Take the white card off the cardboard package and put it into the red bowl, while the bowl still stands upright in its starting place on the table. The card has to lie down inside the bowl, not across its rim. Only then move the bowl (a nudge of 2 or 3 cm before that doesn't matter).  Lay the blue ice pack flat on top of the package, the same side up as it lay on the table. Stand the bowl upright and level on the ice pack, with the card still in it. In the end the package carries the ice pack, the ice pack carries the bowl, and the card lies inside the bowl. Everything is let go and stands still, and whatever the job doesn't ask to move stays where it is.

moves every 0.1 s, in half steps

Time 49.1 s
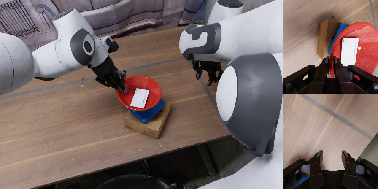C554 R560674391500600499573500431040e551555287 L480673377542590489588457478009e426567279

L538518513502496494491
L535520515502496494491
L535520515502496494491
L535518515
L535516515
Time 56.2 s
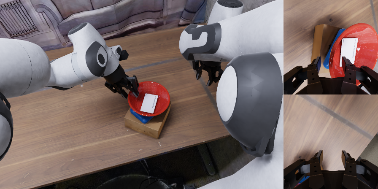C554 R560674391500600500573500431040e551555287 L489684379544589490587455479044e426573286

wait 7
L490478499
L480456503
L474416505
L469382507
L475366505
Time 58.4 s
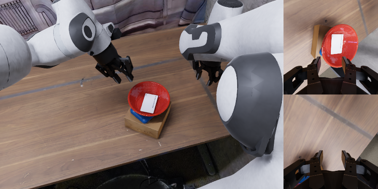C554 R560674391500600500573500431040e551555287 L484660379544589489587455479045e427566276

L503502505
L503500505
L503498505
L503498505
L503496505
L503498505
L503498503
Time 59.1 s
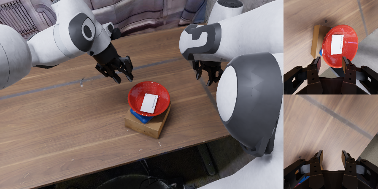C554 R560674391500600500573500431040e551555287 L484660380544589489587455480045e427566277

hold
hold
hold
hold
hold
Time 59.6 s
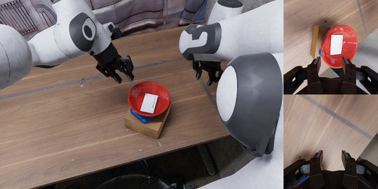C554 R560674391500600500573500431040e551555287 L485660380544589489587454480045e427566277

hold
hold
hold
hold
hold
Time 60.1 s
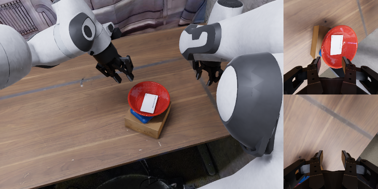C554 R560674391500600500573500431040e551555287 L484660380544589490587454480045e427566277

hold
hold
hold
hold
hold
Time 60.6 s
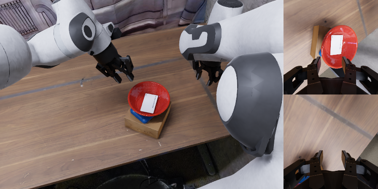C554 R560674391500600500573500431040e551555287 L484660380544589490587454480045e427566277

done
